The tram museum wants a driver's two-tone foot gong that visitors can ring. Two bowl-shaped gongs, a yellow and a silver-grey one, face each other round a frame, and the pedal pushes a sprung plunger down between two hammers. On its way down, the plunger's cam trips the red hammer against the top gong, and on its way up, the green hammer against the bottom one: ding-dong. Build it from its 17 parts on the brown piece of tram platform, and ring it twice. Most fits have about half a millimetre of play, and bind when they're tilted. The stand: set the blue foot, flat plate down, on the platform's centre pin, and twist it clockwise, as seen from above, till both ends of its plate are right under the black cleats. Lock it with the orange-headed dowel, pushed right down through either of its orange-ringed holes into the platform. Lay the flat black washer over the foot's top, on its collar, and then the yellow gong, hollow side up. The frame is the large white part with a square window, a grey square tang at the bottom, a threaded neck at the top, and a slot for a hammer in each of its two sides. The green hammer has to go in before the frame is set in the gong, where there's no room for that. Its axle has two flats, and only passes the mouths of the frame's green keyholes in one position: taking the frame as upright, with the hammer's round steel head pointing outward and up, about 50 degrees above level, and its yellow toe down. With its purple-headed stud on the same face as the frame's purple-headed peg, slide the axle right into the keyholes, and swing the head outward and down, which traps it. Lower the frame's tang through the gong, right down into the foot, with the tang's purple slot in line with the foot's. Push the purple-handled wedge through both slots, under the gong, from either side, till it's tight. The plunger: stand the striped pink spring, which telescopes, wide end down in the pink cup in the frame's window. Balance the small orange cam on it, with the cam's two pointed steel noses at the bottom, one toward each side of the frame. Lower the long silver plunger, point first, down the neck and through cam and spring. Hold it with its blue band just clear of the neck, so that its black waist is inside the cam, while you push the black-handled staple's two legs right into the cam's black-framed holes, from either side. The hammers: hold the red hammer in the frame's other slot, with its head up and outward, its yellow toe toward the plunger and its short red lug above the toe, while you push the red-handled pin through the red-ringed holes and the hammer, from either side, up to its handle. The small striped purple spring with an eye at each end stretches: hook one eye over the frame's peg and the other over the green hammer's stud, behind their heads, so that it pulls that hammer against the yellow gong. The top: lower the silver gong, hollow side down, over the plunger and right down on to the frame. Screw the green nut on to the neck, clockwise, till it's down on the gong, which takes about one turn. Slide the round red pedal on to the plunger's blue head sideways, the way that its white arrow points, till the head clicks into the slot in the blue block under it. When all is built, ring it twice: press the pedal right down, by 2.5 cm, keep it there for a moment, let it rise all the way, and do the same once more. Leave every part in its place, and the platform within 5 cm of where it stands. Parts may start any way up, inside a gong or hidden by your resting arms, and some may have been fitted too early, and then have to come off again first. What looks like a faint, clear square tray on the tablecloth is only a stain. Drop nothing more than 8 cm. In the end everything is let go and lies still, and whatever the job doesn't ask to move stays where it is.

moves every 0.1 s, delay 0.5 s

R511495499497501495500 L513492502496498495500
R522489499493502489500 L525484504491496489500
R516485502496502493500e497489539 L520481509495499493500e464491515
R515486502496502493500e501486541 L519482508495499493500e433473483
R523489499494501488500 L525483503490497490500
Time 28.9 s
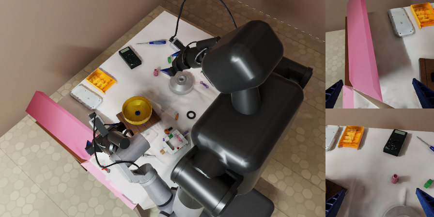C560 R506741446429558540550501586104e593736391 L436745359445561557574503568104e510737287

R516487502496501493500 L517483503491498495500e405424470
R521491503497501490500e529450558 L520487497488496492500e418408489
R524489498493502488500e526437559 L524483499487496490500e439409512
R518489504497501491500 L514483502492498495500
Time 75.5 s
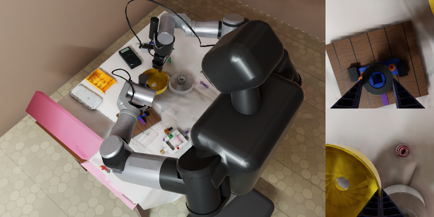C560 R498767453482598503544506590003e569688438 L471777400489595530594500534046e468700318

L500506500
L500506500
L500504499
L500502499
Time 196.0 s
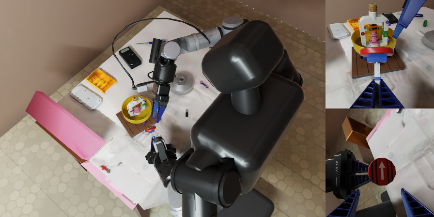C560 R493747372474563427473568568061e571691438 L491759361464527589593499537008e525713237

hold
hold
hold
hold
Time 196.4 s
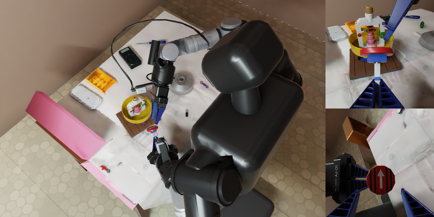C560 R492747371474562426472568568061e569692437 L492759361465526590593500536008e530713237

hold
R499503497499500500500
R498506493497499499500
R498508492497499498500
R499507494497500498500
R500504496
R500504496
R500504495498499499500
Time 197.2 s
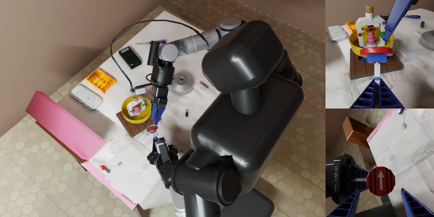C560 R491748370475561425472569566061e568692436 L492759360465526590593500536008e530713237

R500505495
R501504498
R500503498499499499500
R499504497
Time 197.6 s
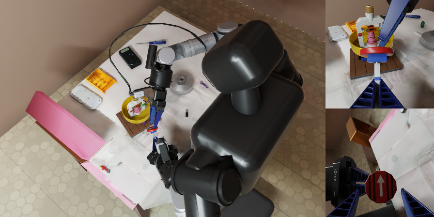C560 R490750368476560424473571565061e567695435 L492759360465526590593500536008e530713237

R500502497
hold
R501500500499500500460
R501500500499500500460
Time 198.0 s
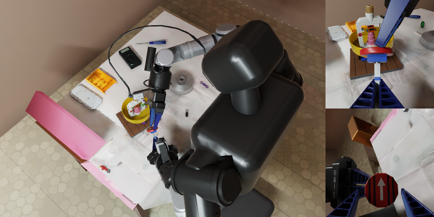C560 R490751366477558422473573563061e565696434 L492759360465526590593500536008e530713237

R500500500500500500460
R500500500500500500460
R500500500500500500460
hold
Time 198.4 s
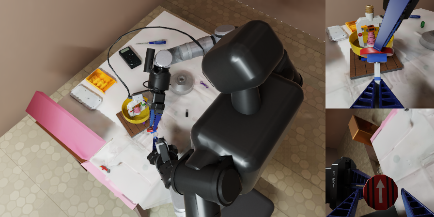C560 R490752365478558422473573562048e565697433 L492759360465526590593500536008e530713237

hold
hold
hold
R503500501
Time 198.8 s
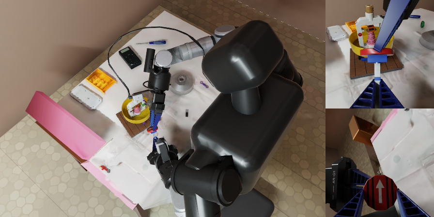C560 R490752365478558422473574562047e565697433 L492759360465526590593500536008e530713237

R505500502
R505500502
R505500502
R506500502
R504500502
R504500502
R506500502
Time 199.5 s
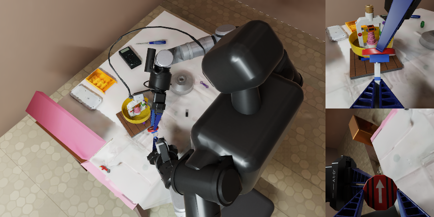C560 R491752366478558422473573562047e566697433 L492759360465526590593500536008e530713237

R505499502
R505499502
R506500502
R504499501
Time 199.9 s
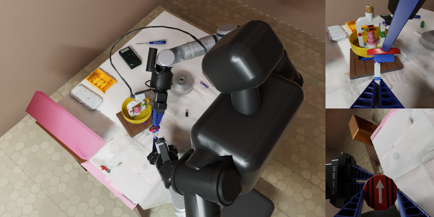C560 R492752367478558422473573562047e567696434 L492759360465526590593500536008e530713237

R503499501
R504499502
R504499502
R501499501
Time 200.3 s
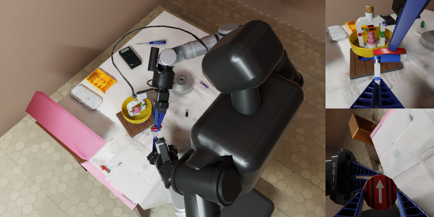C560 R495752367478558422473573562047e569696435 L492759360465526590593500536008e530713237

hold
hold
hold
R504507512505499503490
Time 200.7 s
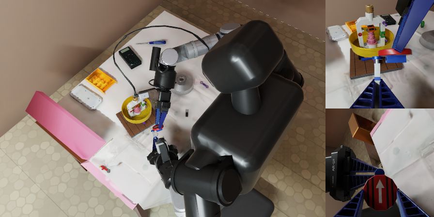C560 R496752368478558422473573562047e571696436 L492759360465526590593500536008e530713237

R508516524510497506490
R509515520509498504490
R509515519509498504490
R510518524511497505490
R509516520509498504490
R510515519509497504490
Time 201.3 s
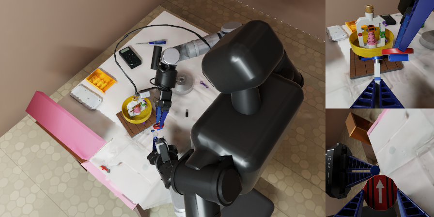C560 R498756374476564427468566568047e574695437 L492759360465526590593500536008e530713237

R511518524511496505490
R509515520509498504490
R510516519509498504490
R511519524511497506490
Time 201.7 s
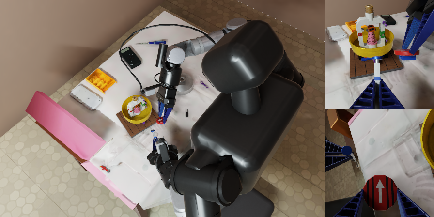C560 R500762382474571435463555575047e578693439 L492759360465526590593500536008e530713237

R510515519508498504490
R510515518508497504490
R510518525511496505490
R510516520509498503490
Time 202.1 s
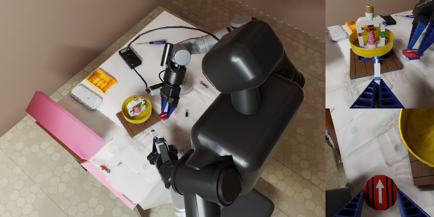C560 R504769393470579447455538581047e583691441 L492759360465526590593500536008e530713237

R508513516508498504490
R508513516508498504490
R510513515507498503490
R507510512505498502490
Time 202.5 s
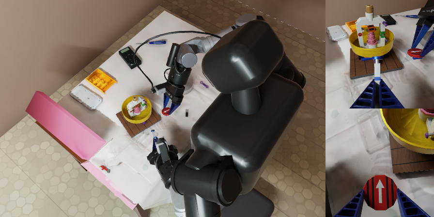C560 R507776403466584457450523583047e588690442 L492759360465526590593500536008e530713237

R505506506
R503506505502500501490
R503508505503500501490
R505509503
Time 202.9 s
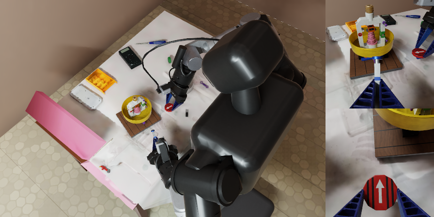C560 R510780409463586465447511584047e592690442 L492759360465526590593500536008e530713237

R503507502501499501490
R502507503
R503507503501500500490
R502506502502500500490
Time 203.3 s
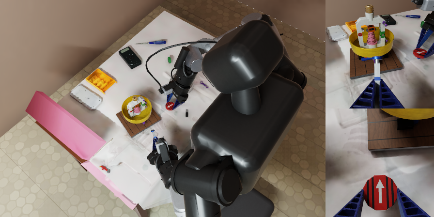C560 R511783412462587468446507584047e594690442 L492759360465526590593500536008e530713237

R502506501
R502503499
R502502499
hold
